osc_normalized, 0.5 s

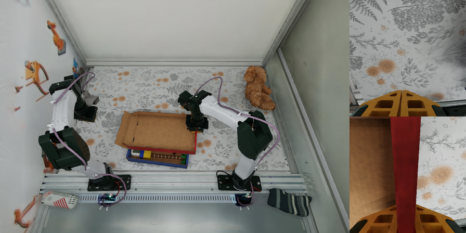R 229 -108 100, -5 -5 -100, -11 -99 6, 8. L 254 391 159, 1 -1 -100, -12 -99 1, 0. Camera -179 -1 946, 50 0 -87, 0 -100 0

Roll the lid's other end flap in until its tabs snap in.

[0.004, 0.003, -0.079, 0.003, -0.004, -0.001, 1.00, 0.000, 0.000, 0.000, -0.001, 0.003, 0.000, 0.99]
